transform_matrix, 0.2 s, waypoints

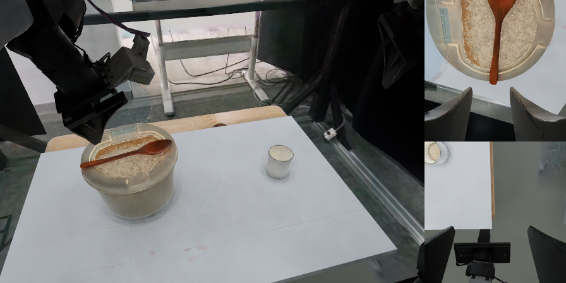R 276 -358 312, 45 -1 -89, -2 -100 0, 87. L 345 217 244, 22 -29 -93, -96 -21 -16, 44. Camera -88 104 552, 74 -18 -65, -24 -97 0
right matrix: 0.893 -0.015 0.450 0.276 -0.012 -1.000 -0.009 -0.358 0.450 0.002 -0.893 0.312; gripper: 0.087
left matrix: 0.151 -0.965 0.216 0.345 -0.933 -0.211 -0.291 0.217 0.326 -0.158 -0.932 0.244; gripper: 0.044

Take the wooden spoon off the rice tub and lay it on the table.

left matrix: 0.061 -0.980 0.189 0.350 -0.940 -0.120 -0.318 0.203 0.334 -0.158 -0.929 0.245
